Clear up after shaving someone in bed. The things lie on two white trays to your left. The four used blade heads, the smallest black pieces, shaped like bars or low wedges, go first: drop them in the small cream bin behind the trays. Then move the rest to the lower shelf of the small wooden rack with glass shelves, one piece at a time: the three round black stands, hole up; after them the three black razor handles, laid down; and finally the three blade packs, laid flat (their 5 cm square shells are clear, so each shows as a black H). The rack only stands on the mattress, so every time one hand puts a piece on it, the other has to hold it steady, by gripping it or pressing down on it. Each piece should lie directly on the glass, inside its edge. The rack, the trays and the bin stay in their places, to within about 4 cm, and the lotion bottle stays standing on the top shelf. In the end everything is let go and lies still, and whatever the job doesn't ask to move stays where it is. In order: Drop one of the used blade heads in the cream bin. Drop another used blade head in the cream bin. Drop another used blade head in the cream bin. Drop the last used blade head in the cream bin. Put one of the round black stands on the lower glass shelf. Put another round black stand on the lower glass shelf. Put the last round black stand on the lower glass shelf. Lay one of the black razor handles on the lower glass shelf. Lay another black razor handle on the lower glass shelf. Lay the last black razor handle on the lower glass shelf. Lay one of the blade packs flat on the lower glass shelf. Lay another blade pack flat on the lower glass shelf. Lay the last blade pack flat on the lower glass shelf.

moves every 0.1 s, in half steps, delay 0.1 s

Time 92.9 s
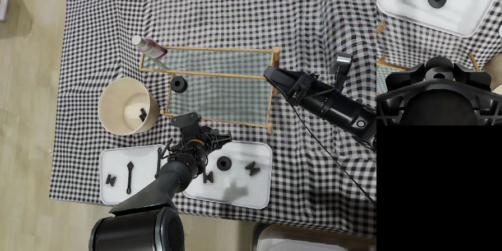C571 R496644297419501558499400500009 L453687265495594533402501482051

L496486517506500501490
L496486517506500501490
L496486517506500501490
L496486517506500501490
L496486517506500501490
L496488515
L498488512
L497490510
L497492508
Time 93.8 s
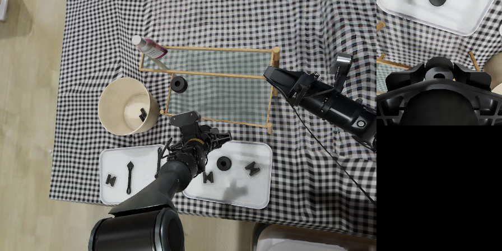C571 R496644297419501558499400500009 L452687266494594534402501482051

L499494508
L499494506
L499494506
L497494506
L499494506
L499494508
L499494506
L499494506
L497494506
L499494506
L495496523
L493500537
L486502578
L482504609502502502490
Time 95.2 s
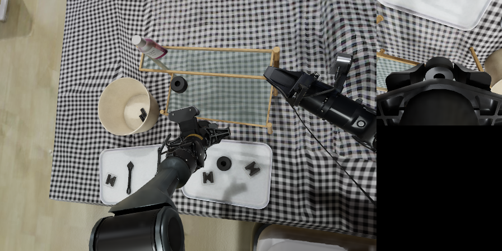C571 R496644297419501558499400500009 L451686271494593536402501482051

L477500632
L475494638504502501490
L477488620
L483484603
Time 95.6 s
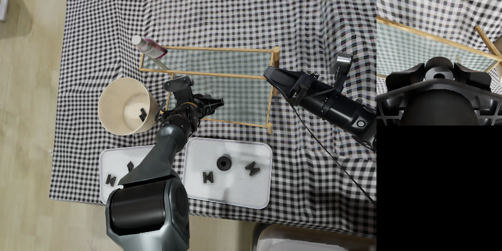C571 R496644297419501558499400500009 L447688293494593537402501482051

L489486570
L494488547504502499490
L498486529
L499484522508500501490
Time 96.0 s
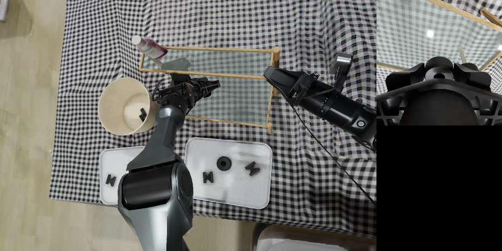C571 R496644297419501558499400500009 L445689303494593537402501482051

L498480518508500501514
L498478518508500501508
L498476518508500503500
L498476518508500503500
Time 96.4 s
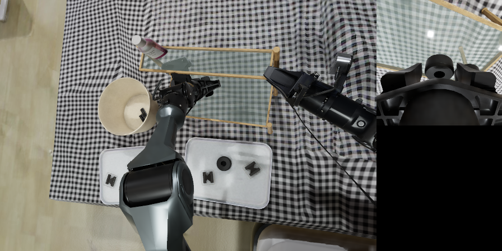C571 R496644297419501558499400500009 L445690303494593537402501482060

L498476516508500501500
L500476516508502501500
L500476516508502501500
L500470512508502501500
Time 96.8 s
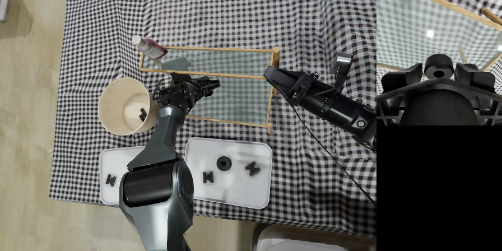C571 R496644297419501558499400500009 L445690303494593537402501482059

L501462508508500501500
L505466479506500501500
L510470452506500501500
L516480407
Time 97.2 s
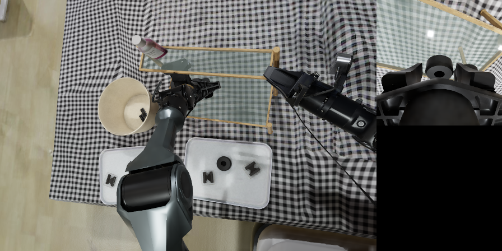C571 R496644297419501558499400500009 L446688299494593537402501482059

L518488377504500501500
L521490368504502501500
L524490374504502501500
L526490404503516508500
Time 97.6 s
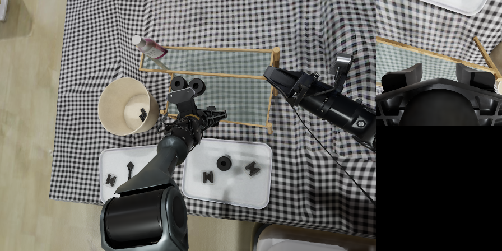C571 R496644297419501558499400500009 L450688279495593535401501483059

L531492429502530512500
L525494462502534514500
L522496481502530512500
L513502490501518506500
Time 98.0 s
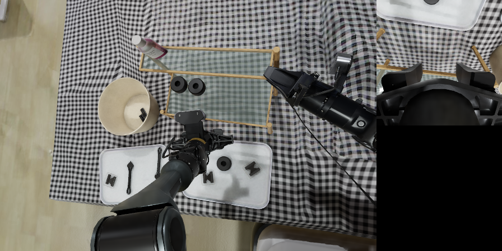C571 R496644297419501558499400500009 L453687267495593536400496496059

L507508491498508502500
L505506491
L505506491
L505506491
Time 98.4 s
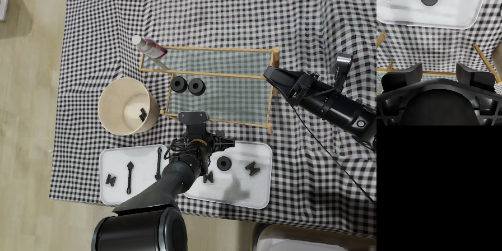C571 R496644297419501558499400500009 L454687267495593536400494501059

L505506491
L505506491
L505506491
L505504495
L504504498
hold
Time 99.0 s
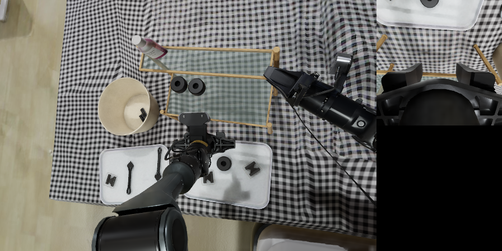C571 R496644297419501558499400500009 L455687266495593536400494502059

hold
hold
L502504498
hold
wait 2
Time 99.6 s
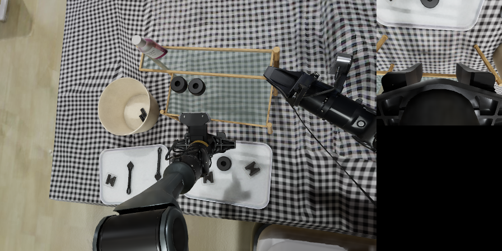C571 R496644297419501558499400500009 L455688266495593536400494502059

hold
L501514492500500500517
L502528482502500500517
L505562463504500501508
L506586451506500501500
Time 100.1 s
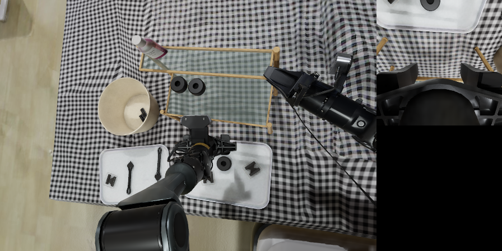C571 R496644297419501558499400500009 L455691264495593536400494502075

L508612436510502503500
L509626428513502504500
L508620438515502504500
L506608451517502504500
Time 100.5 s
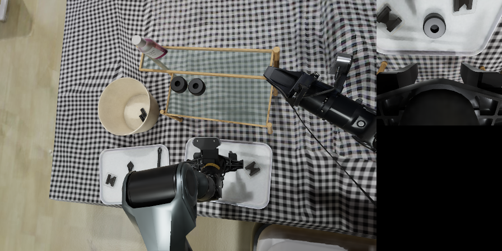C571 R496644297419501558499400500009 L457710252494592539400493502075

L502586469512500502500
L498574486510500503500
L496560502508500501500
L495554509506500501500
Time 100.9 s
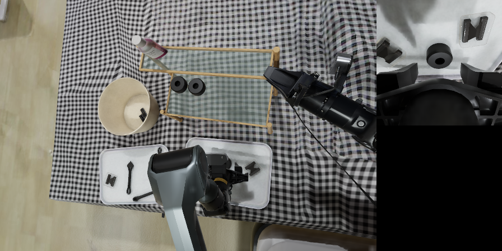C571 R496644297419501558499400500009 L459726245493590543400491503075

L495538509
L497528508
L497514508504498499463
L497508508504498499463
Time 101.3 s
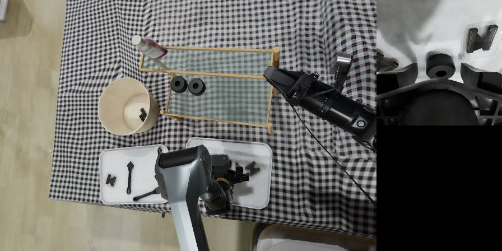C571 R496644297419501558499400500009 L459732245493590544400491503061

L497488504502498498478
L498472500500498498488
L501442506499498496488
L505420509501496496488
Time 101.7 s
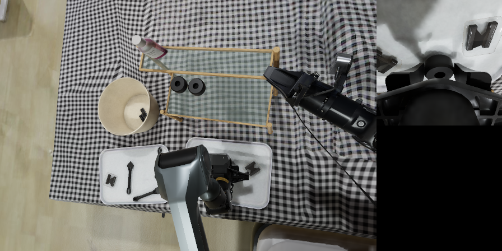C571 R496644297419501558499400500009 L458728246493589545400490503052

L510402527501494494490
L514392543503494492490
L520372560500492488490
L522354574502490488490
